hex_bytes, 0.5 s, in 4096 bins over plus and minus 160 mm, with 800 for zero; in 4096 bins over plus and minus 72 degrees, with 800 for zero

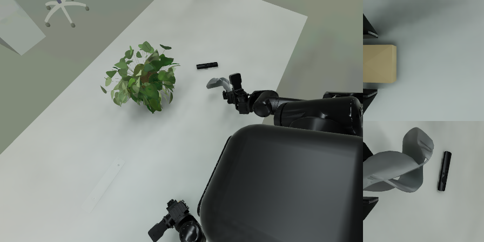R 271 845 537, -7 69 72, 96 -16 25, 44. L -20 943 -72, 0 100 0, -65 0 76, 70. Camera 954, 0 92 39, 100 0 0

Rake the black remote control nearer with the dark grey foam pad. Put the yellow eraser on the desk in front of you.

82E88583A7EC7E781CFFF8067FF7FD7FF801805553
